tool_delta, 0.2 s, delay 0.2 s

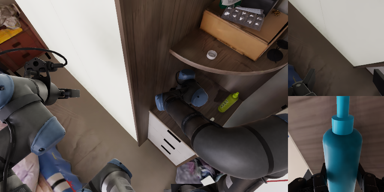R 209 960 344, 1 91 -41, 84 21 49, 45. L -300 570 305, 2 89 46, 100 -2 1, 88. Camera 985, 0 89 46, 100 0 0

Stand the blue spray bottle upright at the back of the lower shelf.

R496501490498501501460
